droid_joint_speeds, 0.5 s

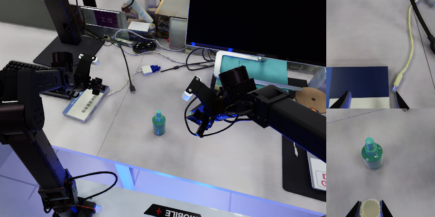R joints 37 87 69 -31 -23 -27, 285 -3 166, 20 67 -71, 96 -30 -1, 20. L joints 19 96 58 -10 22 20, 427 376 66, 66 -17 -74, -19 -98 6, 43. Camera -121 0 725, 59 12 -80, 20 -98 0

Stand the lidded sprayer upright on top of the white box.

[0.00, 0.00, 0.00, 0.00, 0.00, 0.00, 1.00, -0.04, -0.37, -0.50, 0.25, 0.36, 0.15, 0.33]
